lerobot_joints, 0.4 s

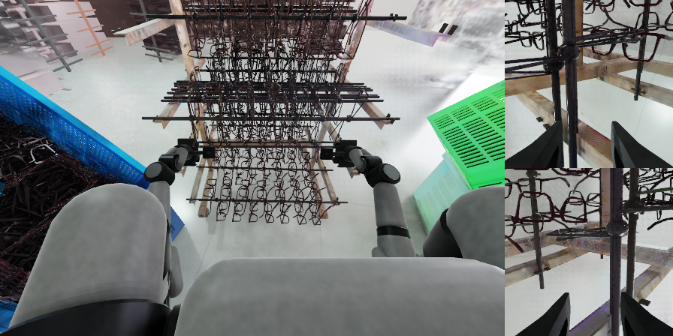R joints 6 14 17 -110 -65 -17 -54, 623 -281 494, 78 16 -61, 62 -1 79, 32. L joints 5 15 16 -109 -64 -17 -53, 627 285 497, 78 -16 -60, -61 0 -79, 31. Torso joints 256. Base. Camera 66 60 974, 70 0 -72, 0 -100 0
{"right_j1.pos": 6.4, "right_j2.pos": 14.3, "right_j3.pos": 16.8, "right_j4.pos": -110.4, "right_j5.pos": -64.6, "right_j6.pos": -17.5, "right_j7.pos": -53.8, "right_grip.pos": 35, "left_j1.pos": 5.4, "left_j2.pos": 15.5, "left_j3.pos": 16.5, "left_j4.pos": -109.4, "left_j5.pos": -64.1, "left_j6.pos": -17.4, "left_j7.pos": -52.9, "left_grip.pos": 34, "t1.pos": 256.2, "forward.pos": 0.0, "left.pos": 0.0, "turn_left.pos": 0.0}

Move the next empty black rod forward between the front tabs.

{"right_j1.pos": 1.4, "right_j2.pos": 14.3, "right_j3.pos": 15.4, "right_j4.pos": -104.0, "right_j5.pos": -66.1, "right_j6.pos": -16.9, "right_j7.pos": -52.2, "right_grip.pos": 36, "left_j1.pos": 0.3, "left_j2.pos": 14.7, "left_j3.pos": 14.8, "left_j4.pos": -103.1, "left_j5.pos": -65.8, "left_j6.pos": -16.7, "left_j7.pos": -51.9, "left_grip.pos": 35, "t1.pos": 256.2, "forward.pos": 0.2, "left.pos": 0.0, "turn_left.pos": 0.0}
